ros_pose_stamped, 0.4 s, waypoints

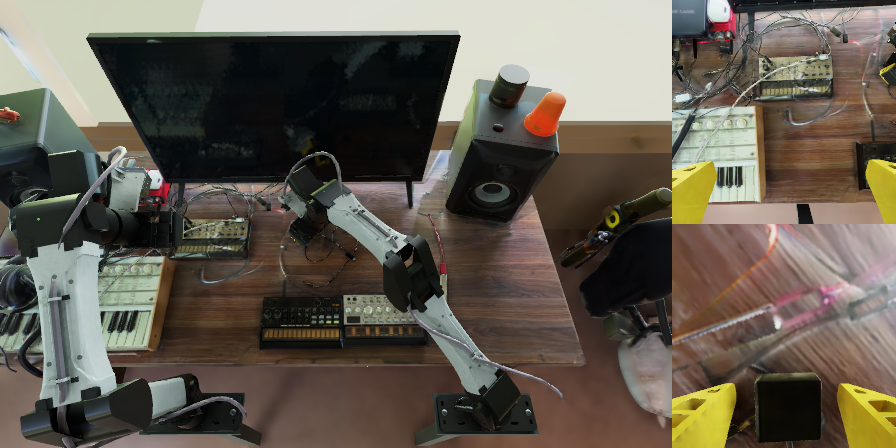R 457 78 15, 27 23 -93, 77 -63 7, 65. L 272 355 308, 49 0 -87, -1 -100 0, 94. Camera -109 4 936, 53 0 -85, 0 -100 0
right_pose: {position: {x: 0.4569, y: 0.0778, z: 0.0154}, orientation: {x: -0.886, y: -0.427, z: -0.176, w: 0.046}}
right_gripper: {position: 0.0649}
left_pose: {position: {x: 0.2718, y: 0.3548, z: 0.3080}, orientation: {x: 0.968, y: -0.003, z: 0.252, w: 0.001}}
left_gripper: {position: 0.0940}

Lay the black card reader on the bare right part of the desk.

right_pose: {position: {x: 0.4543, y: 0.0786, z: 0.0132}, orientation: {x: -0.885, y: -0.430, z: -0.174, w: 0.048}}
right_gripper: {position: 0.0000}
left_pose: {position: {x: 0.2718, y: 0.3548, z: 0.3081}, orientation: {x: 0.968, y: -0.003, z: 0.252, w: 0.001}}
